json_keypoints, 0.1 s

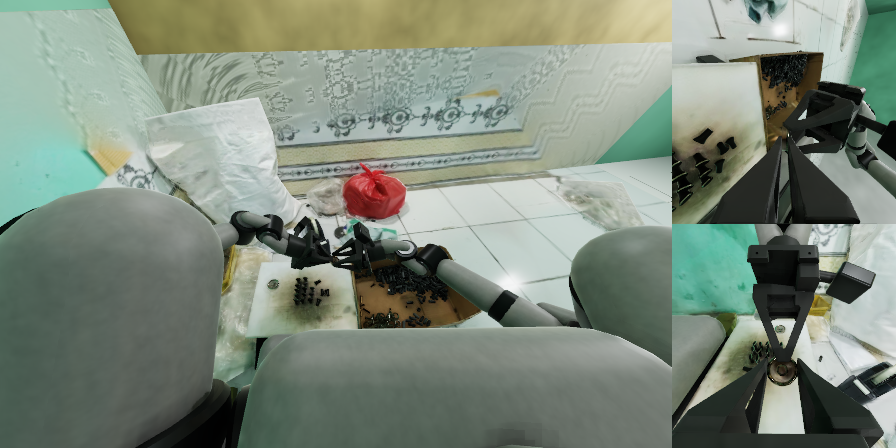R 412 52 226, -5 96 -27, 100 5 0, 33. L 412 74 229, 4 -81 -58, 4 -58 81, 6. Base. Camera 65 59 732, 69 -1 -72, -1 -100 0
{"right": {"points": [417.7, -63.8, 259.0, 385.2, 50.2, 226.4, 438.4, 52.9, 226.4]}, "left": {"points": [406.5, 171.2, 298.9, 412.3, 66.3, 239.5, 411.4, 81.7, 218.1]}, "base": [0.0, 0.0, 0.000]}

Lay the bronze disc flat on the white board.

{"right": {"points": [417.8, -64.0, 259.2, 376.7, 49.5, 226.5, 447.0, 53.1, 226.5]}, "left": {"points": [407.3, 172.0, 299.1, 413.3, 68.9, 237.1, 412.6, 80.6, 220.8]}}
